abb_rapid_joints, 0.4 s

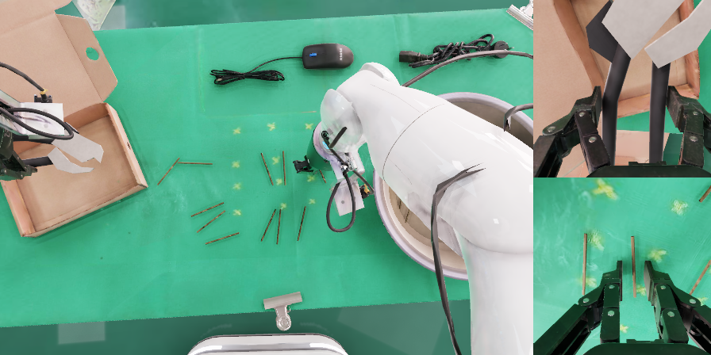R joints -76 87 72 37 -88 -62 -73, 423 -129 13, 0 0 -100, -33 95 0, 22. L joints -120 51 90 -55 95 86 -22, 430 372 177, 2 4 -100, -99 -12 -2, 64. Camera 252 -20 953, 16 0 -99, -2 -100 0
T_ROB_R: MoveAbsJ [-76.5,86.8,72.1,36.5,-87.6,-61.7,-72.8], vmax, fine, tool0;
T_ROB_R: g_MoveTo 21.8;
T_ROB_L: MoveAbsJ [-120.2,51.5,89.9,-54.6,94.7,85.5,-22.0], vmax, fine, tool0;
T_ROB_L: g_MoveTo 64.3;

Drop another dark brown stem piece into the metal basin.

T_ROB_R: g_MoveTo 0.0;
T_ROB_L: g_MoveTo 23.0;
